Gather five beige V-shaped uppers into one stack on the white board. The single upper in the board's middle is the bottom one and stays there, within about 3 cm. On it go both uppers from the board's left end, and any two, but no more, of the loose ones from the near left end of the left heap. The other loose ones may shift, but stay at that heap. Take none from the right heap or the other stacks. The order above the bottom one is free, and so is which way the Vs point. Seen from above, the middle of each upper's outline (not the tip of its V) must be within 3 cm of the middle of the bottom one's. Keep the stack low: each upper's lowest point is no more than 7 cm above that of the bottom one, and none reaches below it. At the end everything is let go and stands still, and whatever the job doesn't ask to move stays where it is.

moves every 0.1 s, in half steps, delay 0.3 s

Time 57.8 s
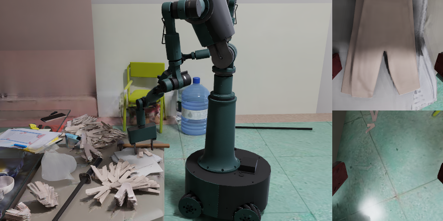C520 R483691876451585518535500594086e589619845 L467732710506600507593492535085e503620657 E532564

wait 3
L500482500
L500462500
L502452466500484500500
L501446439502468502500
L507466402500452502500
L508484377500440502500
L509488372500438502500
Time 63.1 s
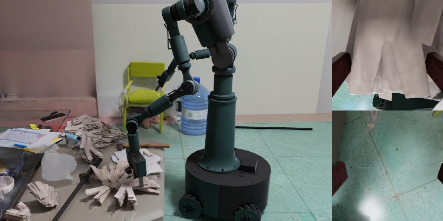C520 R483691876451585518535500594086e589619845 L466727621507600506459497591066e523614625 E532564

L523466494
L512442500
L513452498
L509466497
L502484500
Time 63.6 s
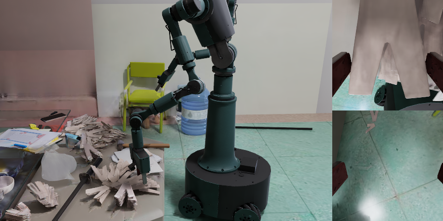C520 R483691876451585518535500594086e589619845 L471720620507600507459497591066e529613623 E532564

hold
hold
hold
hold
L499500518500510502500
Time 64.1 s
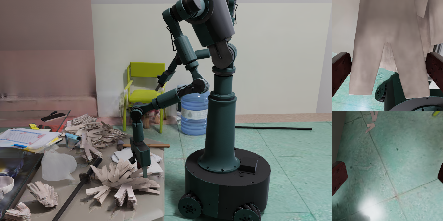C520 R483691876451585518535500594086e589619845 L471714620507600506460497591066e533612623 E532564

L500500536500520502500
L498500567498536502500
L494500590497548504500
L493500608497556506500
L493500617497562506500
L492502621499564506500
L493504619499562506500
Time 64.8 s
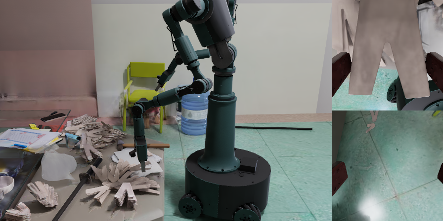C520 R483691876451585518535500594086e589619845 L471714636506600502489498599066e534613626 E532564

L490508620501562506500
L490514620501562506500
L488516620501562506500
L490516622503562507500
L488514620503562507500
